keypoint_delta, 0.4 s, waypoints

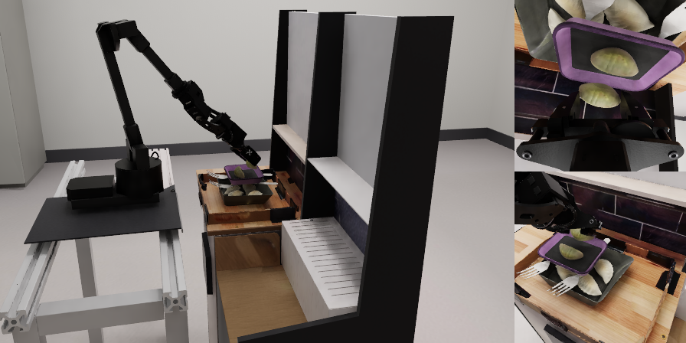R -16 358 1128, 68 71 19, -38 12 92, 45. Camera 451, 0 33 94, 100 0 0

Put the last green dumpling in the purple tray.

R502508506495506504497505494
